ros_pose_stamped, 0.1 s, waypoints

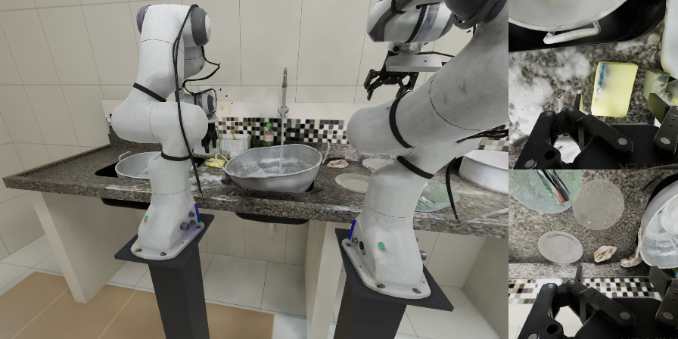R 345 -358 573, 46 1 -89, 0 100 1, 88. L 578 404 273, 3 -2 -100, 100 -8 3, 88. Camera -538 -53 628, 91 17 -37, 18 -98 0
right_pose: {position: {x: 0.3447, y: -0.3578, z: 0.5734}, orientation: {x: 0.001, y: 0.972, z: 0.004, w: 0.234}}
right_gripper: {position: 0.0884}
left_pose: {position: {x: 0.5775, y: 0.4040, z: 0.2732}, orientation: {x: 0.736, y: 0.677, z: 0.006, w: 0.017}}
left_gripper: {position: 0.0884}

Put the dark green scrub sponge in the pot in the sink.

left_pose: {position: {x: 0.5854, y: 0.3978, z: 0.2796}, orientation: {x: 0.763, y: 0.646, z: 0.015, w: 0.019}}
